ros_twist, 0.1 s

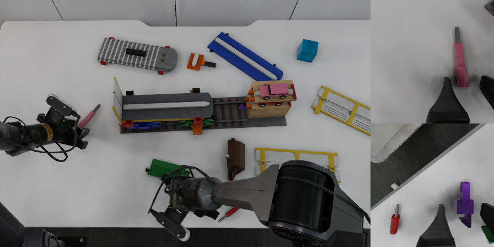R 135 -8 22, 11 -9 -99, 60 80 0, 55. L 347 322 17, 46 -31 -83, -55 -84 1, 45. Camera 11 5 845, 38 0 -92, -2 -100 -1

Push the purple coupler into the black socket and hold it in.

right_twist: {linear: {x: -0.002, y: -0.001, z: 0.005}, angular: {x: 0.01, y: 0.00, z: 0.03}}
right_gripper: {position: 0.012}
left_twist: {linear: {x: 0.000, y: 0.000, z: 0.000}, angular: {x: 0.00, y: 0.00, z: 0.00}}
left_gripper: {position: 0.045}
